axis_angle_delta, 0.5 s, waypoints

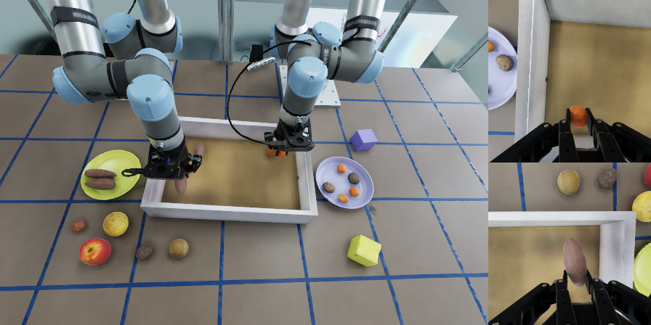R 502 -123 106, 0 0 -100, -4 -100 0, 31. L 419 186 105, 0 0 -100, 2 -100 0, 27. Camera 813 20 708, -50 6 -86, 2 100 6

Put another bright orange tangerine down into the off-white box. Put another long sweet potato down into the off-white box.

right position: 0.5 1.7 -8.0; rotation: -0.45 0.32 -0.84 0.7; gripper: 4.4
left position: -0.8 -1.8 -8.1; rotation: -0.01 -0.01 -1.00 4.7; gripper: 4.1
